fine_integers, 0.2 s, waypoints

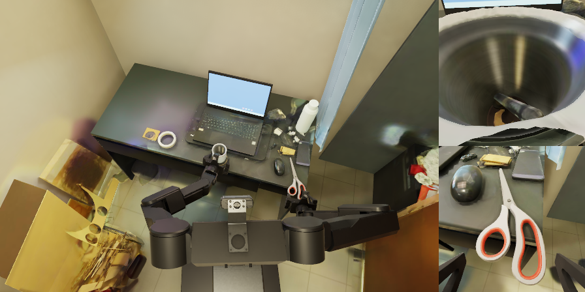R 274 -344 33, 85 -11 -52, -12 -99 1, 98. L 506 46 20, 87 -35 -34, -38 -93 -1, 98. Camera -118 44 1298, 48 0 -88, -2 -100 -1
27366,-34416,3333,26800,-1506,15013,9803,50591,4593,2042,23674,-4740,16585,9805

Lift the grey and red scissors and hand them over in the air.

27367,-34416,3336,26796,-1511,15014,9982,51022,4762,2422,23694,-4576,16584,9994
